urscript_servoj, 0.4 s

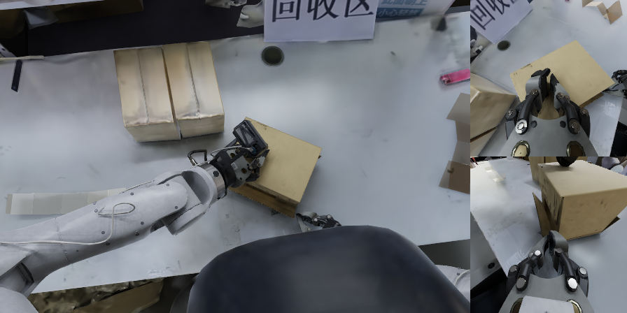R joints -72 -19 3 -117 -49 25 -32, 241 -123 49, 70 67 -25, 69 -72 1, 0. L joints 23 -49 3 -111 30 14 -15, 387 -52 135, 43 -76 -49, -87 -49 -1, 0. Camera 191 34 969, 22 -3 -97, -12 -99 0
servoj([-1.2479, -0.3339, 0.0560, -2.0363, -0.8571, 0.4303, -0.5618]) # right
rq_move(255) # right
servoj([0.4064, -0.8619, 0.0593, -1.9429, 0.5198, 0.2362, -0.2536]) # left
rq_move(255) # left

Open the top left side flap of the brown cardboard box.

servoj([-1.2793, -0.3471, 0.0303, -2.0655, -0.8882, 0.4829, -0.5619]) # right
servoj([0.4071, -0.8583, 0.0631, -1.9398, 0.5191, 0.2389, -0.2606]) # left
